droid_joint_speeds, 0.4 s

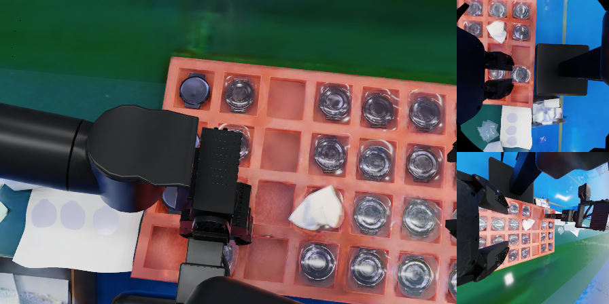R joints -88 -98 78 -138 -51 31 64, 299 -219 142, 0 63 -77, 100 0 0, 73. L joints -93 43 -100 -137 0 3 -84, 228 60 35, -14 -1 -99, 2 100 -1, 21. Camera 149 37 906, 22 2 -98, 10 -100 0

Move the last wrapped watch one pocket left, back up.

[0.00, 0.00, 0.00, 0.00, 0.00, 0.00, 0.00, 0.11, 0.05, -0.01, -0.06, 0.02, -0.09, 0.00, 0.04, 0.87]
